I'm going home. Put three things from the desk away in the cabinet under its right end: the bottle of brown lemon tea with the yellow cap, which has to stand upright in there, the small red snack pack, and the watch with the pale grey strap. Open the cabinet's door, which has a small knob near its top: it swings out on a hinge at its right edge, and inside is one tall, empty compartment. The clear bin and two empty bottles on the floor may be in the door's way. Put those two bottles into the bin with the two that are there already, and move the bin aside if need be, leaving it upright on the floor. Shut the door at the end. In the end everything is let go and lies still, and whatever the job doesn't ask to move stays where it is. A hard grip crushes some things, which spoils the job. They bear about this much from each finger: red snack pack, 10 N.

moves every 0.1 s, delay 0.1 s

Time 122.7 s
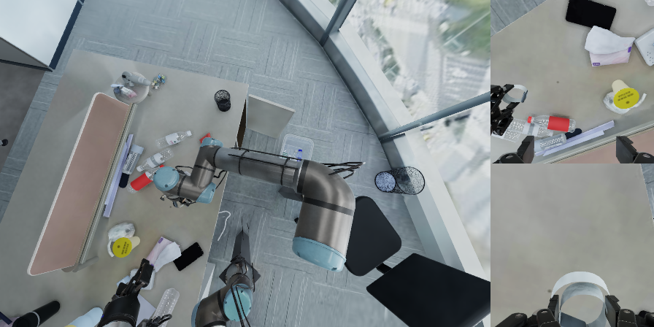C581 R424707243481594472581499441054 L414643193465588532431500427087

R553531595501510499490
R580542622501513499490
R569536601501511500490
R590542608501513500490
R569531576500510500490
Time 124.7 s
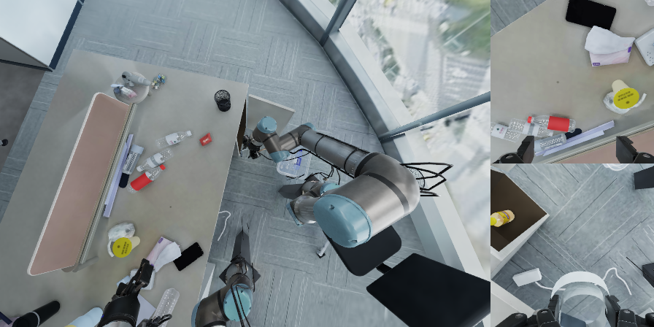C581 R504741307473595482552499415054 L414643193465588532431500427087

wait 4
R498503504501501501490
R497513515501504500490
R495530530501508500490
R495550547500513500490
R496571563500518499490
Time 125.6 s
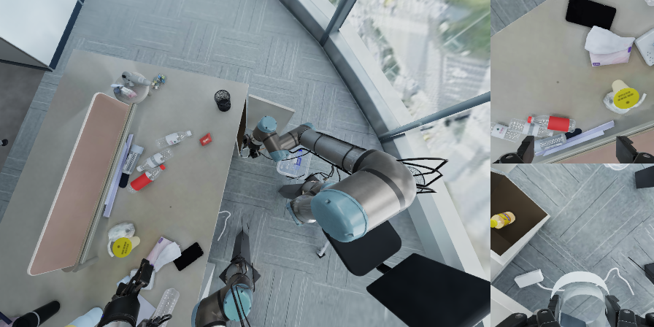C581 R504744310472595483550499413054 L414643193465588532431500427087

R499591572500521499490
R505608575500524499490
R506588558501519499490
R511596553501520499490
R516601545501521500490
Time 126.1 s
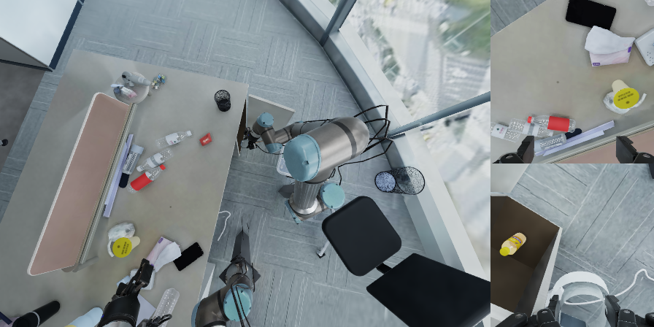C581 R504769329470595489531499405054 L414643193465588532431500427087

R521607540500522500490
R523606532500522500490
R523594523500519500490
R519573514500515500490
R514549508500510500490
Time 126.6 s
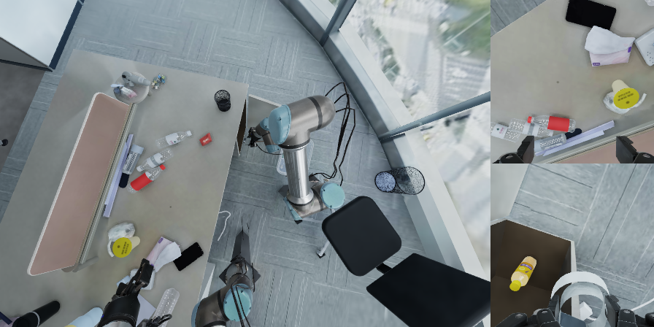C581 R508796340468595495512499401054 L414643193465588532431500427087

R509529504500506500490
R505515502
R503508501
R501504501
R501502500
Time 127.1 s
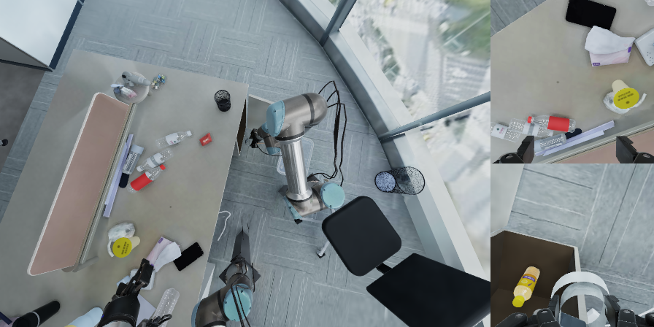C581 R512808342468595498504499400054 L414643193465588532431500427087

hold
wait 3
R499500502
R497505507
R494512514500501499490
R490521524500503499490
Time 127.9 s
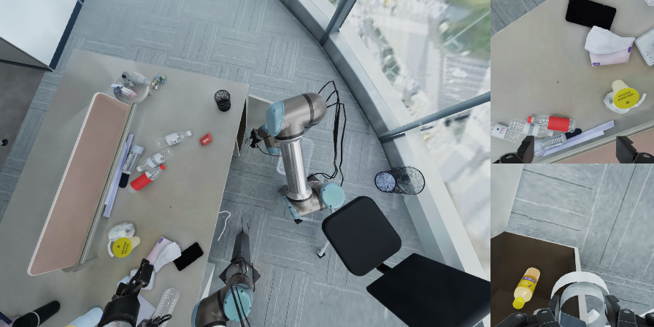C581 R512809343468595498503499400054 L414643193465588532431500427087

R486532533500504499490
R482542542500506499490
R478552550500507499490
R475561556500508499490
R473569560500510499490
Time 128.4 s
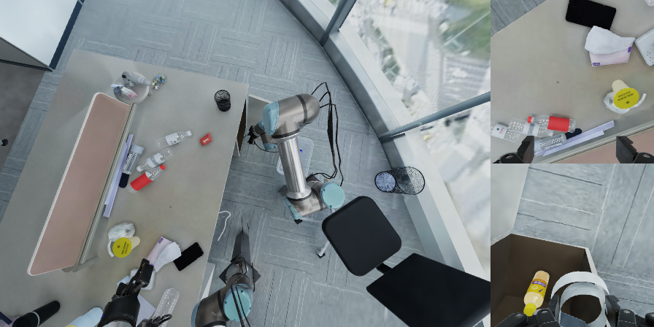C581 R508819353469595499498499400054 L414643193465588532431500427087

R471576562500511499490
R470582563500512499490
R469588561500512499490
R468592558500513499490
R469595554500513499490
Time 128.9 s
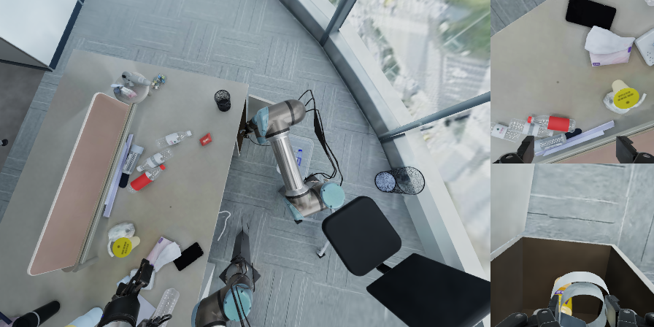C581 R499841373470595503487499401054 L414643193465588532431500427087

R470597549500513499490
R471597543500514499490
R473596536500514500490
R476593528500514500490
R478590521500514500490
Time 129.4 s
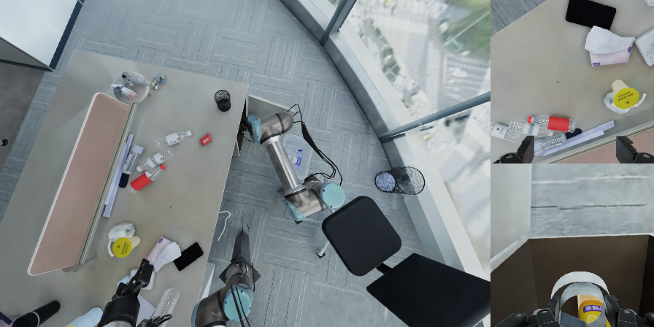C581 R491870388472596507473499404054 L414643193465588532431500427087

R481585513500514500490
R484579507500513500490
R487573501501513501490
R490566496501512501490
R493559492501511501490
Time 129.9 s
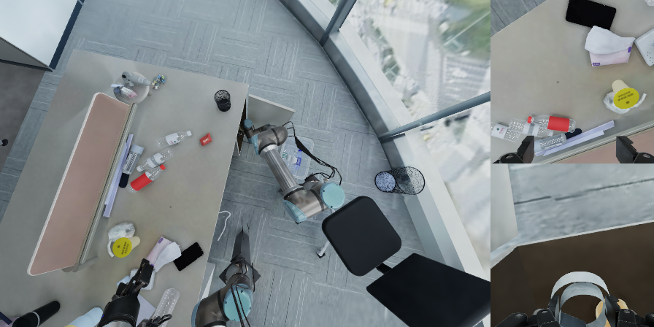C581 R485895392473596512459500409054 L414643193465588532431500427087

R495551489500511501490
R497544487500510501490
R498536486500508501490
R499529486500507501490
R500522488500505500490
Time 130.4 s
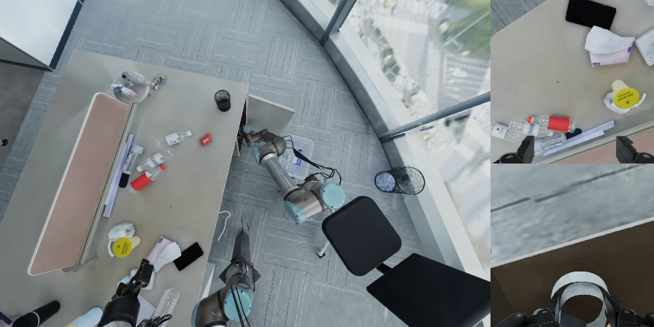C581 R484910390474595515450500414054 L414643193465588532431500427087

R500516491500504500490
R500510494
R499506496
R499503497
R499502498
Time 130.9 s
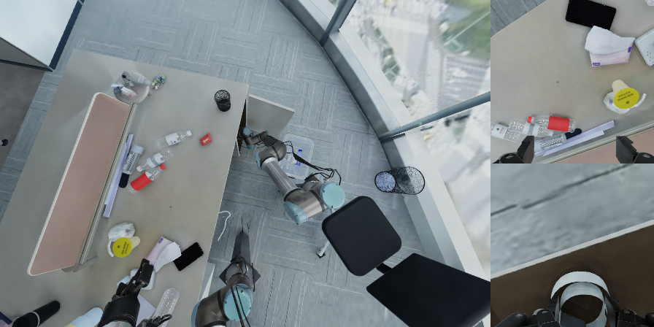C581 R484915388474595516446500416054 L414643193465588532431500427087

R499501498
hold
hold
hold
hold
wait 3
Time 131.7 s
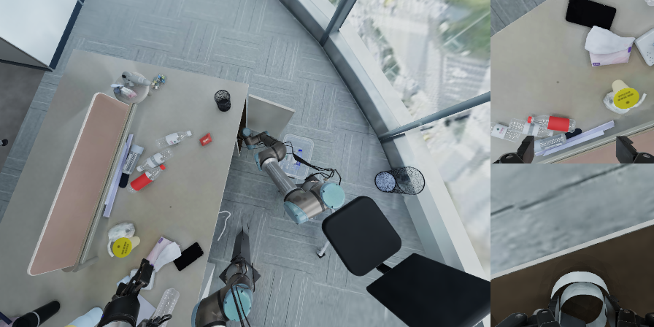C581 R484915387474595516446500416054 L414643193465588532431500427087

hold
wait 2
R500499502501500500519
R500499502500500500519
R500499501500500500519
R500500501500500500519
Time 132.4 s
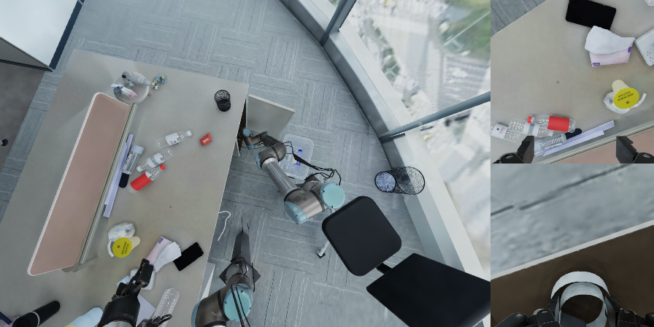C581 R484915387474595516446500416056 L414643193465588532431500427087

R500500500500500500515
hold
hold
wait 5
R502496499
R503491498
